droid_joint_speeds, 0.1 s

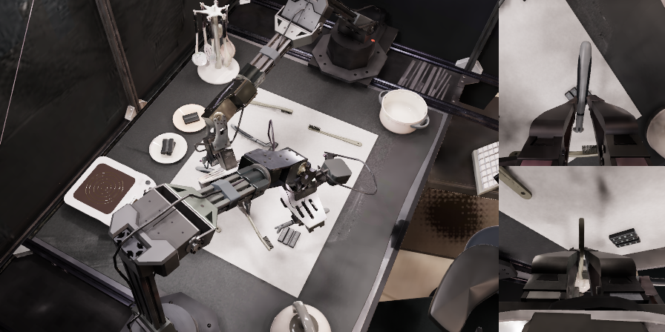R joints -12 48 -33 40 64 97, 2 151 69, -53 37 -76, -55 -84 -2, 3. L joints -15 6 25 -7 53 22, -112 117 83, -12 -7 -99, -80 59 6, 10. Camera -244 589 989, 27 -49 -83, -88 -48 0

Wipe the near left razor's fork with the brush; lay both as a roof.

[0.00, -0.01, 0.02, 0.01, -0.01, -0.01, 1.00, -0.01, -0.01, 0.00, 0.00, 0.00, -0.01, 1.00]
